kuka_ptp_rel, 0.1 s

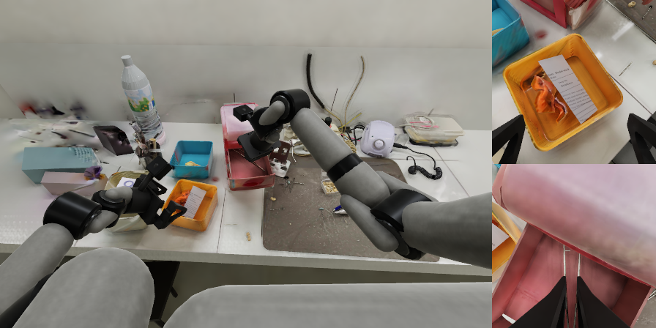R joints -24 0 -29 -93 34 81 13, 562 51 169, 33 32 -89, 57 -82 -8, 9. L joints 33 62 28 -138 31 39 -39, 439 251 129, 50 -50 -71, -71 -71 0, 89. Torso joints 696. Base. Camera 65 60 647, 70 0 -72, -1 -100 -1

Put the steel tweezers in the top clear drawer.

R: PTP_REL {A1 1.10, A2 -0.38, A3 0.29, A4 -0.22, A5 -1.60, A6 0.54, A7 -0.93}
R: GRIP(24.0)
L: GRIP(88.9)
